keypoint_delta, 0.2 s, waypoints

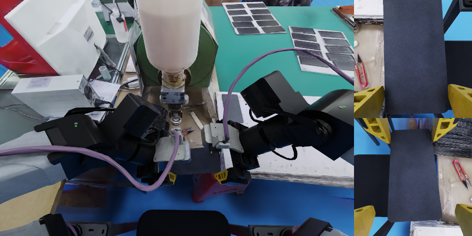R 98 379 130, -58 82 -1, -2 0 100, 91. L -18 409 125, 60 80 3, 3 1 -100, 71. Camera 561, -1 84 54, 100 1 0

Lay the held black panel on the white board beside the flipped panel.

R494512500501500496503500505 L500500500500500505500500492
